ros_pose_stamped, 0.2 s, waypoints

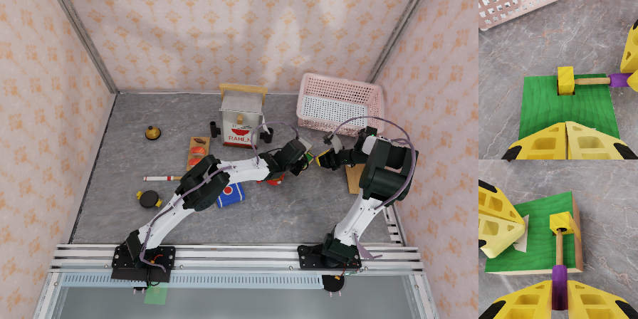R 358 -318 50, 32 67 -67, 67 -66 -34, 10. L 366 -242 48, 56 -57 -60, -70 -71 1, 0. Camera -165 -1 939, 50 -1 -86, 0 -100 1
right_pose: {position: {x: 0.3582, y: -0.3177, z: 0.0499}, orientation: {x: -0.865, y: -0.291, z: -0.284, w: 0.294}}
right_gripper: {position: 0.0101}
left_pose: {position: {x: 0.3662, y: -0.2417, z: 0.0483}, orientation: {x: 0.829, y: -0.337, z: 0.410, w: 0.174}}
left_gripper: {position: 0.0000}

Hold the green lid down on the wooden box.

right_pose: {position: {x: 0.3634, y: -0.3159, z: 0.0519}, orientation: {x: -0.863, y: -0.295, z: -0.288, w: 0.292}}
right_gripper: {position: 0.0026}
left_pose: {position: {x: 0.3634, y: -0.2361, z: 0.0367}, orientation: {x: 0.837, y: -0.342, z: 0.394, w: 0.163}}
